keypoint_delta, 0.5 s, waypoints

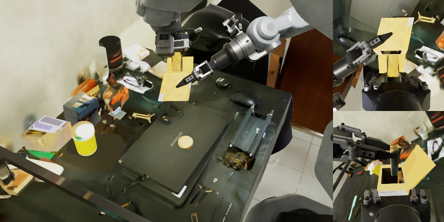R 44 640 766, -84 47 -27, 14 66 74, 64. L 33 564 825, 16 82 55, -99 12 10, 31. Camera 771, 0 70 72, 100 0 0

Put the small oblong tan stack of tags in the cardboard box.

R500500500505527530494473470 L498519485531497496469505502
